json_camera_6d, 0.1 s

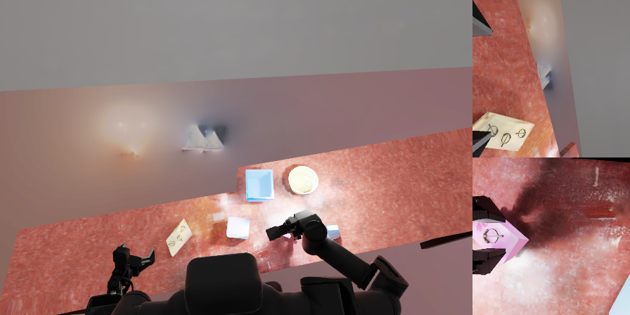R 239 321 1288, 2 43 90, -35 -84 41, 34. L -374 347 1173, 14 -46 88, 98 16 -7, 107. Camera 1344, 0 -43 -90
{"right": {"position": [0.239, 0.321, 1.288], "rotation": [-0.936, 0.323, -0.136, -0.350, -0.843, 0.409], "gripper": 0.034}, "left": {"position": [-0.374, 0.347, 1.173], "rotation": [0.112, -0.871, -0.478, 0.984, 0.163, -0.067], "gripper": 0.107}}

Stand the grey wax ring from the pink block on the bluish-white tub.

{"right": {"position": [0.238, 0.323, 1.292], "rotation": [-0.936, 0.324, -0.136, -0.351, -0.842, 0.409], "gripper": 0.034}, "left": {"position": [-0.374, 0.347, 1.173], "rotation": [0.112, -0.871, -0.478, 0.984, 0.163, -0.067], "gripper": 0.107}}
